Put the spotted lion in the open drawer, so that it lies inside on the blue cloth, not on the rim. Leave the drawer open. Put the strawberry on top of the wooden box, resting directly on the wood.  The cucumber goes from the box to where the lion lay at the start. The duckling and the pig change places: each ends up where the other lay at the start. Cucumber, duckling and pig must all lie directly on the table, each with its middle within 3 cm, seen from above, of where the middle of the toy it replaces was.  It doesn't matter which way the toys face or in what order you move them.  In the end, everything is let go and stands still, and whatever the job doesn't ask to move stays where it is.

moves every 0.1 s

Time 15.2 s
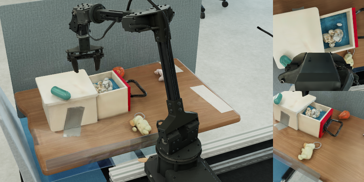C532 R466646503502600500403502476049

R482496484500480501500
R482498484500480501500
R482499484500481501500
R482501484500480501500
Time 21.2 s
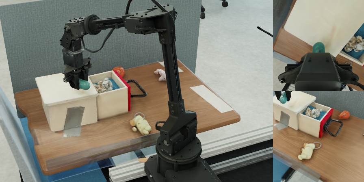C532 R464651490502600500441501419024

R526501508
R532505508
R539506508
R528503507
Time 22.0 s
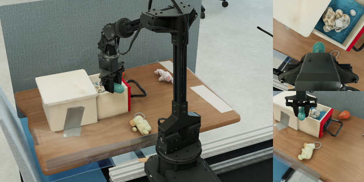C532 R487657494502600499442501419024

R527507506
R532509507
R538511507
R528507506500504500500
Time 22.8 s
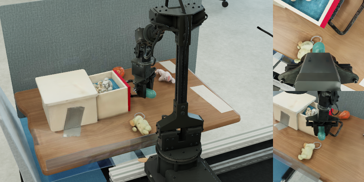C532 R508664499501600501442501419024

R528511503499503500500
R532514504
R538517505499504500500
R527513503499504500500
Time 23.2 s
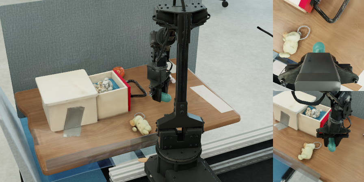C532 R519669501501600501442502419024

R526513503499503500500
R531516503
R534517503499503501500
R526513502499504501500
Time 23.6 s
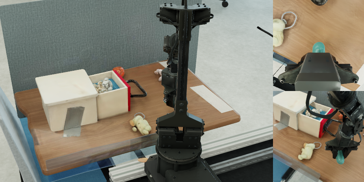C532 R528674502501600500443501418024

R520513502500503500500
R517513503
R515512503
R512509502
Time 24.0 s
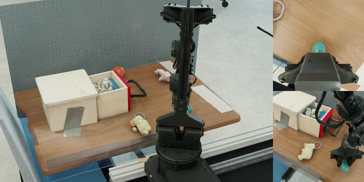C532 R534679503501600500442500419024

R510507502
R507504501
R505505501
R503506502
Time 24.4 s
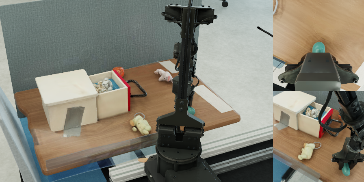C532 R536681503501600500441500419024

R502508501
R502508500
R502506501
R502503500500501500524
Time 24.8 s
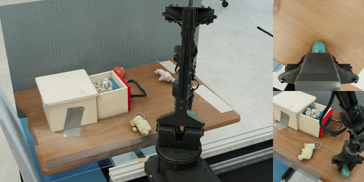C532 R536684503501600500441500419028

R502501500500501500524
R502500501500501500516
R502500501
hold
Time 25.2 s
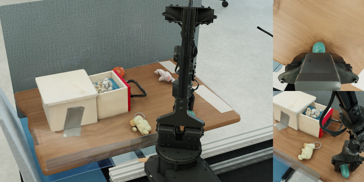C532 R536684503501600500441500419047

R502500501
hold
R502500501
R502500501
R502500501
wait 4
R501492500
R500485500
R497473498500503500500
R493462497501506500500
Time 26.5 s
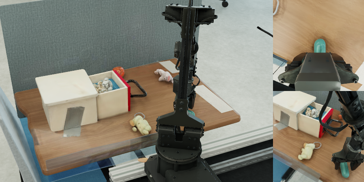C532 R536678502500600498438498422047

R482469491502508500500
R474479485502509499500
R470487483501505499500
R469494481500504500500
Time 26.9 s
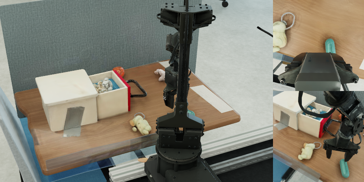C532 R528670497500600500426500432047

R467499479500506500500
R466501479500506500500
R478500488
R481501490500500499500
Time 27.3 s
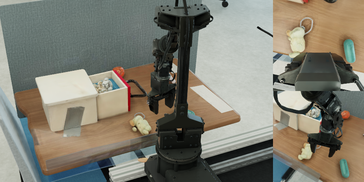C532 R518671491500600499420499440047

R481503488500504499500
R480503487500502500500
R484502489501500500500
R487501491501501499500
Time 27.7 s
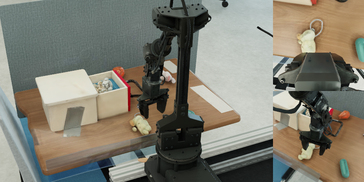C532 R512672487500600499416499446047

R491501493
R492501494500499499500
R493501494
R493501494500499500500
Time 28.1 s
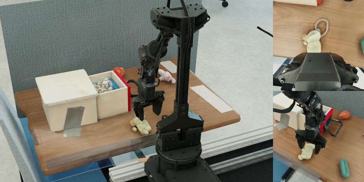C532 R509673486500600499415499448047

R493502493500500500500
R493502493
R495501495500500499500
R497500497
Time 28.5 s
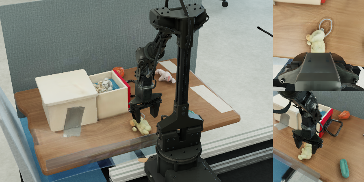C532 R507673484500600499414499450047

R499500498
R499500498
hold
hold
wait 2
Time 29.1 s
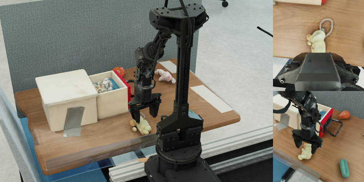C532 R507673484500600499414500449047

hold
hold
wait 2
R500506499
R499513498
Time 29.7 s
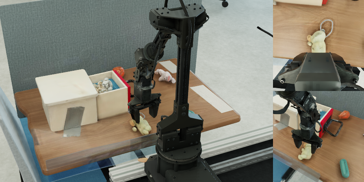C532 R506674485500600502414501449047

R500516497
R500516497
R501514498
R501512497
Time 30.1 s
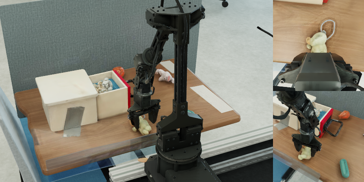C532 R506679485500600502414501449047

R501508497
R501508499
R500509499
R500509498
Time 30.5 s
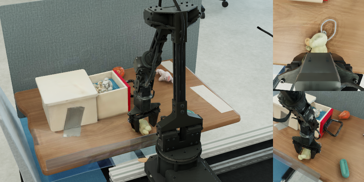C532 R506682485500600502414501449047

R501509497
R501505498499500500494
R500503499499500500494
R500502499499500500488
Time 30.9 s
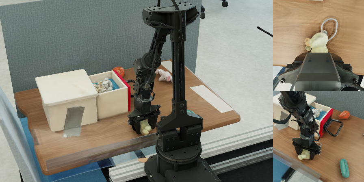C532 R506683484500600501414501449040

R500502499499500500488
R500502499499500500488
R500501499499500500488
R500501499499500500488
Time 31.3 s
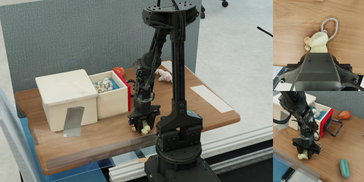C532 R506683484500600501414501449025

R500501499499500500488
R500502499499500500494
R500501499499500500494
R501501499499500500494
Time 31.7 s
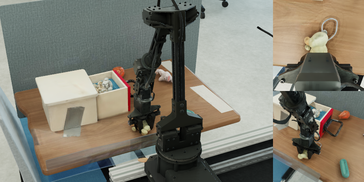C532 R506683484500600501414501449025

R500501499499500500504
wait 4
R500493500
R500485500
R500471500
R500458503
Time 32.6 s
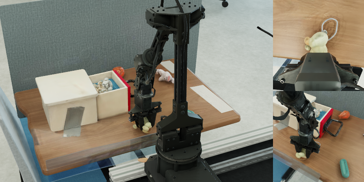C532 R507677482502600496414499448025

R504462518503497501500
R508473530504495501500
R510484526502497501500
R513490527501497501500
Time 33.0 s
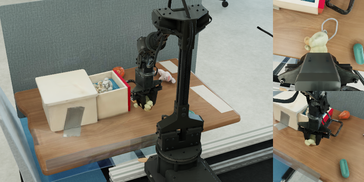C532 R508667490500600501419501442025

R515493532500496500500
R517494535500496500500
R512497521
R512500521499499500500
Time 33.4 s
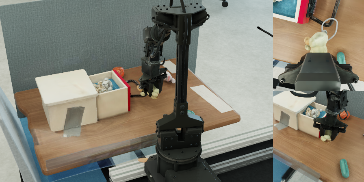C532 R513664502501600501424501435025

R513501528499496500500
R516501536500496500500
R512502521
R512506520499498500500
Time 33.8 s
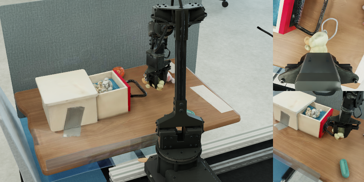C532 R517664513501600501429502430025

R514508527499495500500
R516510533499495500500
R516519529499496500500
R514525525499496500500
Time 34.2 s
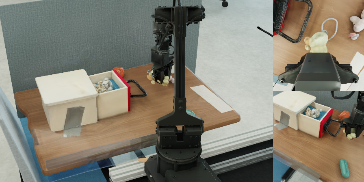C532 R521669524501600501436501423025

R513525520499496500500
R509518514
R507516508500499500500
R504515505500498500500
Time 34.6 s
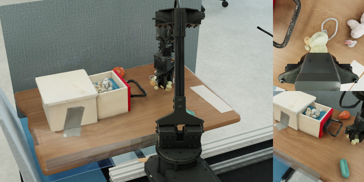C532 R523676529501600500440501420025

R503515503500498500500
R503513503
R503509502
R503505502
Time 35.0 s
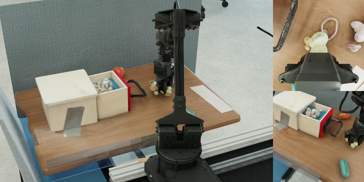C532 R523680529501600499442500419025

R503504502
R503506502
R503508501
R503508501
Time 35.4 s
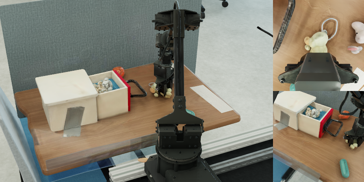C532 R524683530502600500442501419025

R503505501
R503503500500500501526
R503501501500500501526
R503501501500501500517
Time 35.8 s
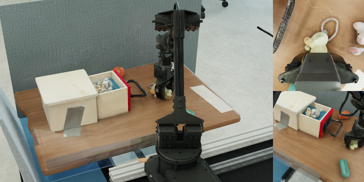C532 R524684530501600500443501418049

R503501501
R502500501
R502500501
R502500501
R503500501
R503500501
R502500501
R502500501
R503500501
R503500501
R502500501
R502500501
R502500501
R503500501
R503500501
R502500501
R502500501
R502500501
R502500501
R502500501
R503500501
R503500501
R502500501
R502500501
R503500501
R502500501
R502500501
R502500501
R502500501
R503493501
R502486501
R502472503502502500495
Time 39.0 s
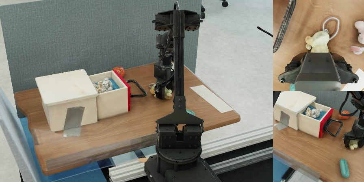C532 R524682529501600498443499418049

R502459505503503501495
R502460518505505501500
R501467530507508501500
R500484536507508501500
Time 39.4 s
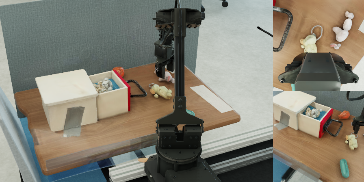C532 R524667538501600507438506422046

R500496537505508501500
R500505532503507501500
R500508527502506501500
R500508522502505501500
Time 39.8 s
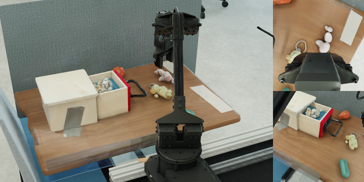C532 R523667551500599513431510428046

R500508517501503500500
R500506514501503500500
R500506511501503500500
R501504508
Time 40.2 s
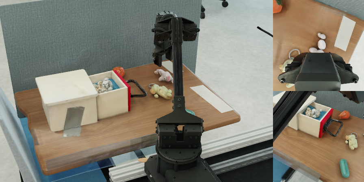C532 R523669556500599515428511431046

R500503506500502500500
R500503506
R501503507501502500500
R501504507
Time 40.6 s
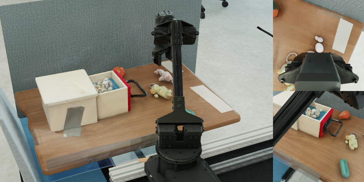C532 R523669558500599516427511433046

R501504506
R501503503
R501503501
hold
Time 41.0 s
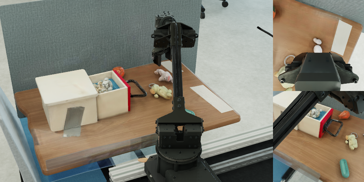C532 R523670560500599517427511433046

hold
hold
hold
R501508499
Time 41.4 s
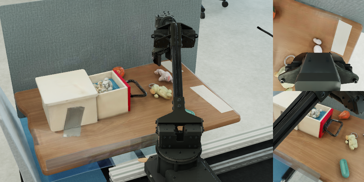C532 R523670560500599516426511433046

R501516499
R501520500
R501522501
R501518501
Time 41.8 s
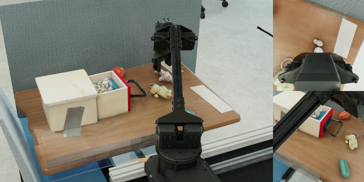C532 R523677560500599515426510433046

R500515501
R500510502
R500508502
R501508502
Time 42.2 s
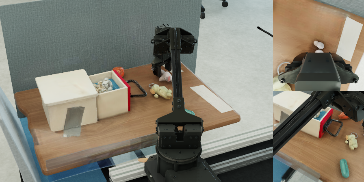C532 R523681560500599515426510433046

R501508502
R501508503
R500506502
R500503501501501500494
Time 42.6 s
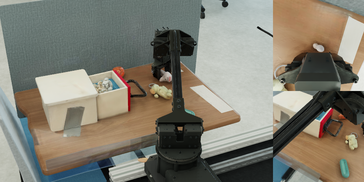C532 R523684561500599515426510434045

R500501501501501500494
R501500501501500500488
R501500501501500500488
R500500500500500500488
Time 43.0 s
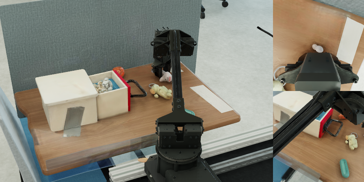C532 R523684561500599516426511434030

R500500500500500500488
R500499501501500500488
R500500500500500500488
R500500500500500500490
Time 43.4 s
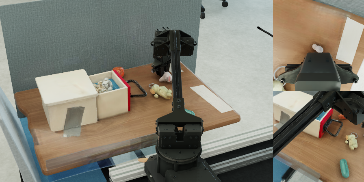C532 R523684561500599516426511434014

R500500501501500500492
R500501500500500500492
R501500500500500500495
R500500500500500500495
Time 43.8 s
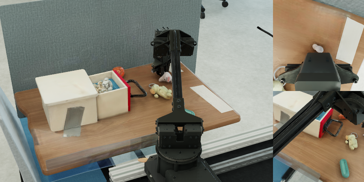C532 R523684561500599516426511434013

R500501500500500500504
R500501500
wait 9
R500491500
R500482500
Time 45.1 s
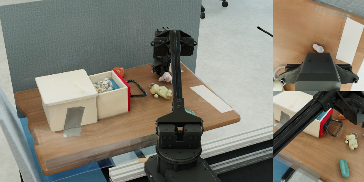C532 R523683561500599516426510434013

R500469491500499500500
R499457482501497500500
R498460475502497500500
R497469472503497500500
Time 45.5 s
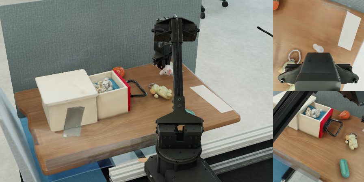C532 R523673553500599514426510433013

R495476468501497500500
R497482479
R494484480502498501500
R491488472501497501500
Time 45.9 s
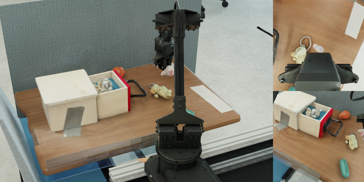C532 R523668542500599514428510432013

R490487465501496500500
R492488478502497500500
R490490478502497501500
R488493472501497501500
